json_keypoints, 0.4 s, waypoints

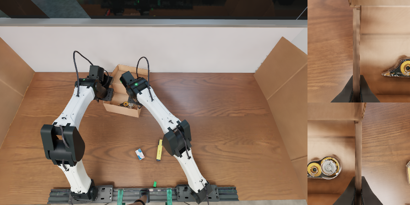R 441 27 150, 32 -3 -95, -21 -98 -4, 5. L 475 211 150, 37 -6 -93, -22 -98 -2, 6. Camera 27 -23 881, 48 -3 -87, -1 -100 2
{"right": {"points": [402.4, 30.3, 263.4, 443.8, 39.2, 150.4, 438.5, 14.4, 149.3]}, "left": {"points": [429.9, 218.5, 261.0, 471.8, 198.4, 149.6, 477.3, 223.5, 150.2]}}

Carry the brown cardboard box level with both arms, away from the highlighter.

{"right": {"points": [413.6, 25.6, 218.7, 454.1, 28.7, 105.4, 451.2, 8.9, 105.6]}, "left": {"points": [435.5, 215.7, 213.7, 474.7, 200.3, 100.9, 477.6, 220.1, 101.0]}}
